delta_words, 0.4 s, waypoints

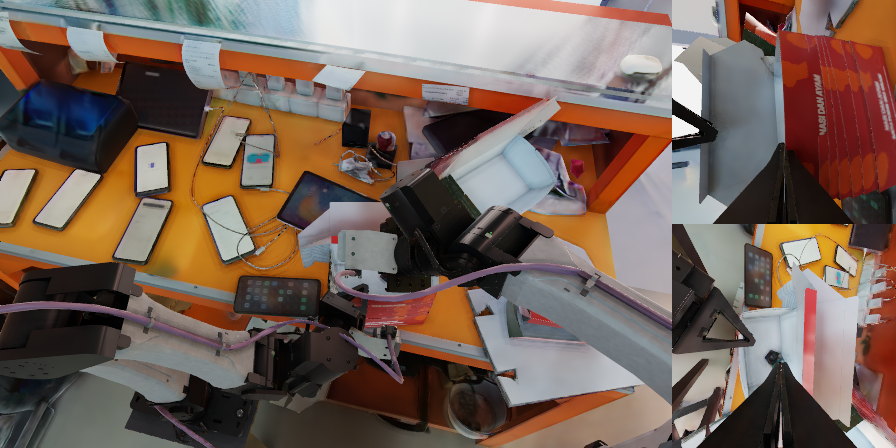R 71 577 326, -35 83 43, 2 -45 89, 0. L 43 653 304, 49 25 83, -6 96 -26, 0. Camera 812, 0 83 56, 100 0 0

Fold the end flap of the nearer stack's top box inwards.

R down 3 tipnear 1 tipright 1 L left 1 down 4 near 1 cw 1 tipleft 1
